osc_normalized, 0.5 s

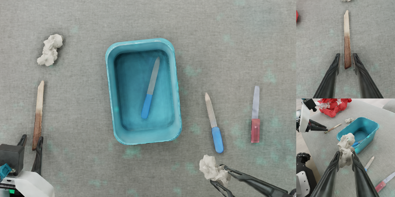R 210 -101 138, 53 76 -37, 79 -60 -10, 17. L 252 149 14, 73 -11 -67, -16 -99 -1, 21. Camera 292 -12 707, 2 0 -100, -3 -100 0

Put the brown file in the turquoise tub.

[0.000, 0.000, 0.000, 0.000, 0.000, 0.000, 0.97, 0.001, -0.003, -0.060, -0.010, -0.010, 0.002, 0.00]
